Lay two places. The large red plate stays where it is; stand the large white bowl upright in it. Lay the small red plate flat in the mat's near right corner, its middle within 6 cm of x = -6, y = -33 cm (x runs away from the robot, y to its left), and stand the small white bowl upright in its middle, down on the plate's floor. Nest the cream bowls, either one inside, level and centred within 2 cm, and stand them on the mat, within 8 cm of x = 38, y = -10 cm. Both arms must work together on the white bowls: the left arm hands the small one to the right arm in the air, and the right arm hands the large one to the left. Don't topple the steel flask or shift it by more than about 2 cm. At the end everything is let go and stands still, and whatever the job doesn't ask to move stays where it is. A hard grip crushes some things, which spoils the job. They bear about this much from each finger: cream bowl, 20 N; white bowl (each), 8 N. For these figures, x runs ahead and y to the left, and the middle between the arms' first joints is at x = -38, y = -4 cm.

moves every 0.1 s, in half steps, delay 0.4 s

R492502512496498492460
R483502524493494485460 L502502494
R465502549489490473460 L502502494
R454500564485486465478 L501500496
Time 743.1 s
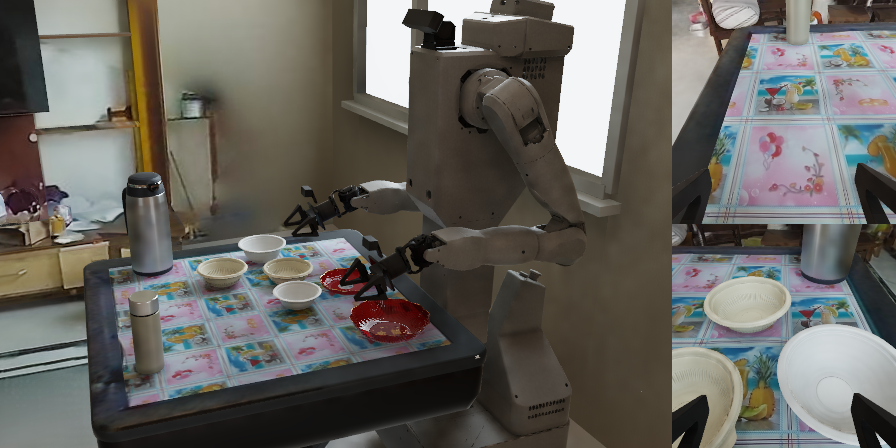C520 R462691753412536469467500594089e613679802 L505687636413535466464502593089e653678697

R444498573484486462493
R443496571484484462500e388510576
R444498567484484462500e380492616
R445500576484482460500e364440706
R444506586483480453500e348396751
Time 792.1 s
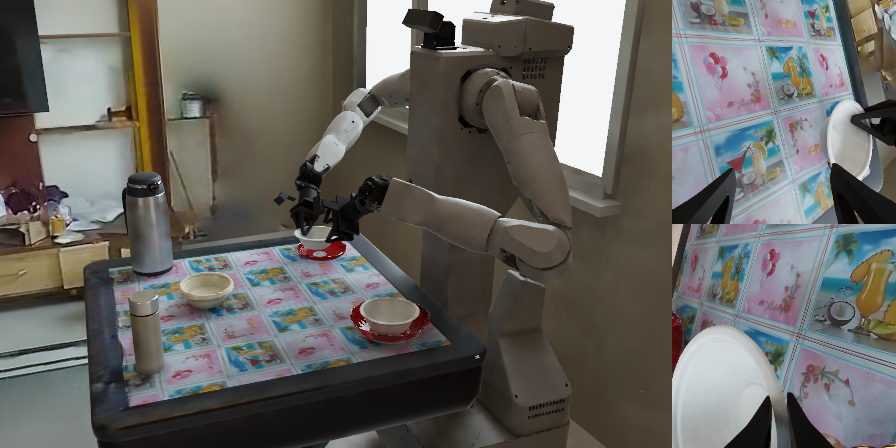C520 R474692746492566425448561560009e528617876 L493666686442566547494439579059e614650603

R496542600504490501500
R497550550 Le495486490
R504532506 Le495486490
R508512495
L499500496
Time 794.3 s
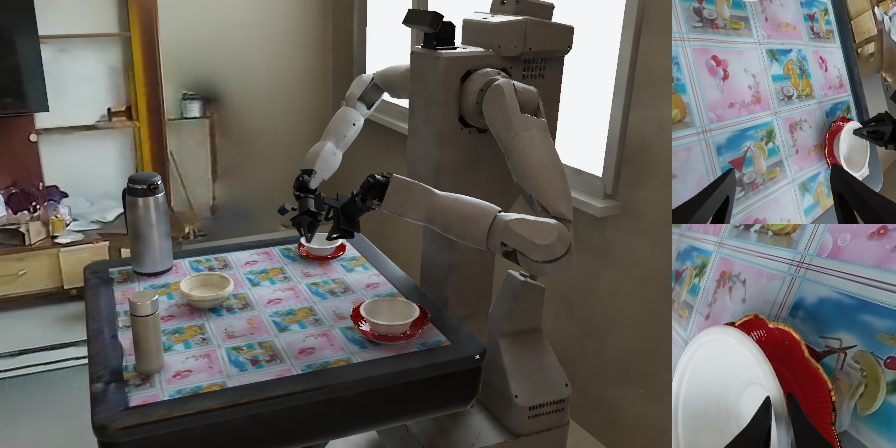C520 R476711777503567426439560552009e532608881 L493666686442566547495439579059e613646599

R504504501501498498514
R504504501501498498514
R502504501501500498510
hold
hold
hold
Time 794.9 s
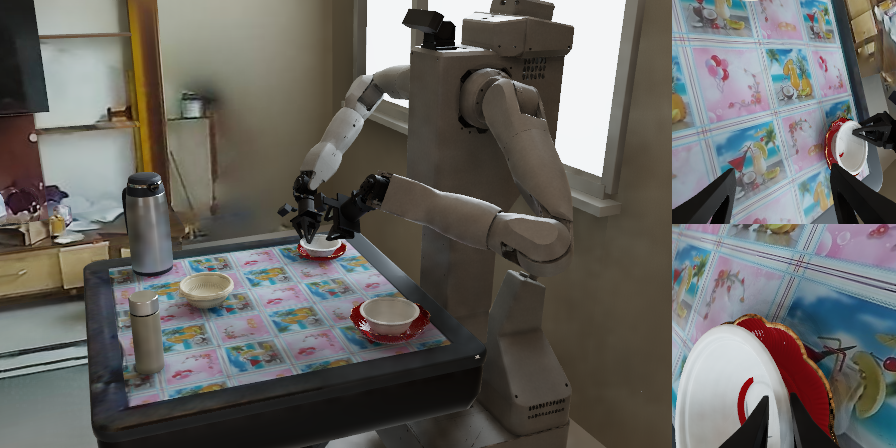C520 R476712777504567426439560551021e532609880 L493666686442566547495439579059e613646599

hold
R498490512
R498478525
R496460545
R493448561
R493454555
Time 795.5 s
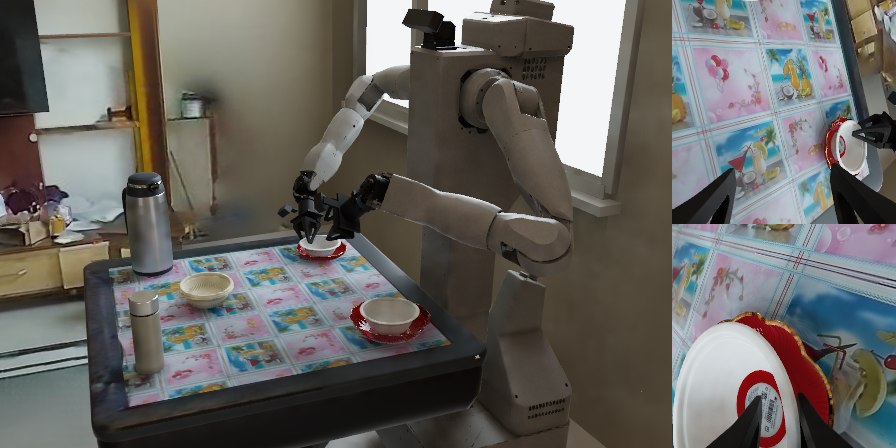C520 R476712777504567426439561551022e532606881 L493666686442566547495439579059e613646599

R495466543
R504454531499500502538
R513436528499500502538
R513436530502500501525
R506446532502500501506
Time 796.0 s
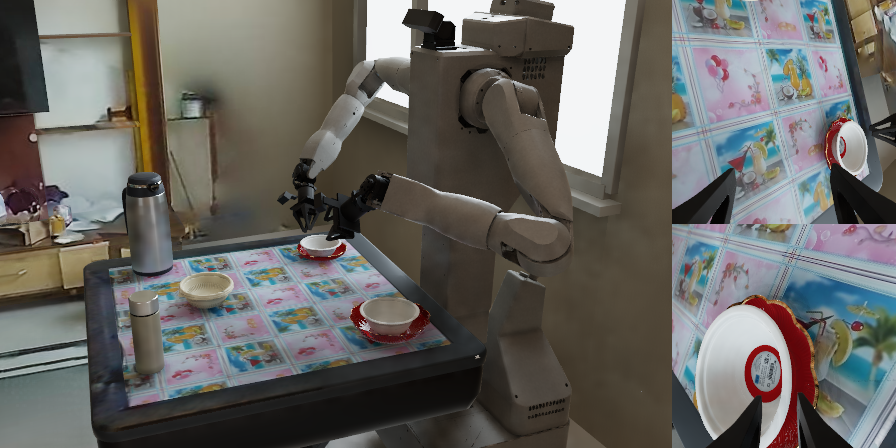C520 R475703789504568427439560552022e533593884 L493666686442566547495439579059e613646599

R502472518
R503490503
hold
R501498496
hold
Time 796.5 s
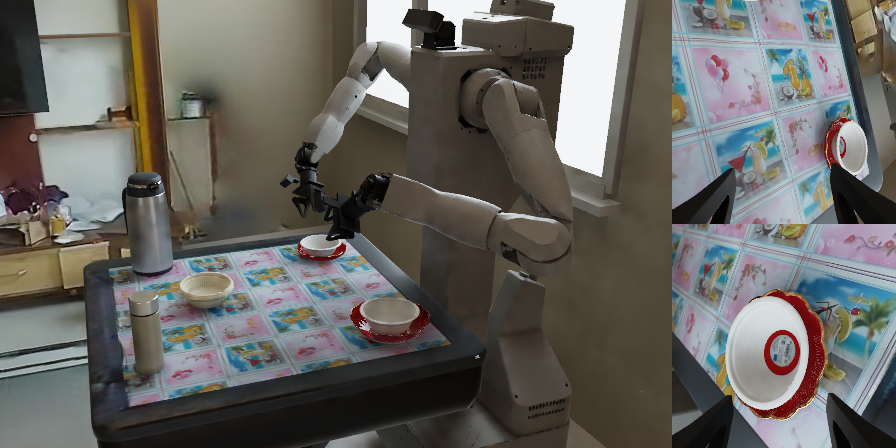C520 R478691794504568427439560552058e535580885 L493666686442566547495439579059e613646599

hold
hold
hold
hold
hold
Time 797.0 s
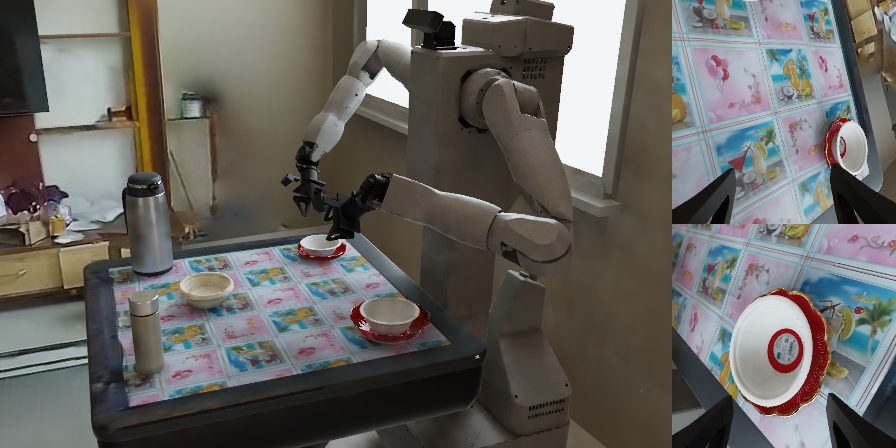C520 R478691794504567426439560552058e535578885 L493666686442566547495439579059e613646599

hold
hold
hold
hold
hold
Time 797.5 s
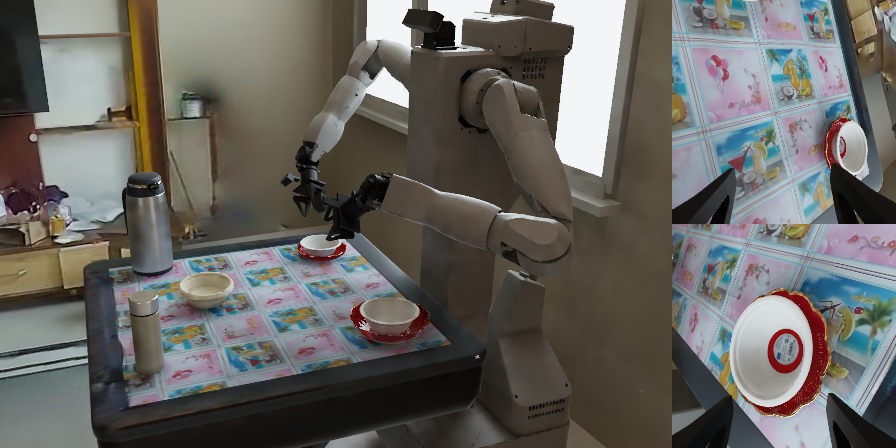C520 R478691794504567426439560552058e535578885 L493666686442566547495439579059e613646599

hold
hold
hold
hold
hold
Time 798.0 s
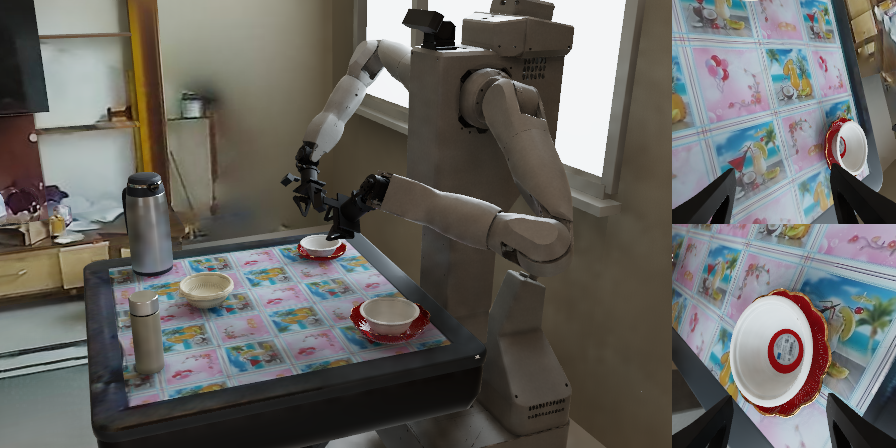C520 R478691794504567426439560552058e535578885 L493666686442566547495439579059e613646599

done
